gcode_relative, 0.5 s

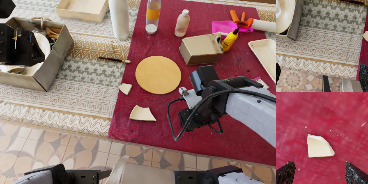R 195 -193 35, -1 0 -100, 31 -95 0, 61. L 273 271 293, 44 -1 -90, -2 -100 0, 94. Camera 54 3 551, 46 -1 -89, 1 -100 1

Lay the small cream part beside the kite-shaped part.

T1 G91 G1 X2.1 Y0.6 Z-12.7 A0.0 B0.0 C0.0 S60.7
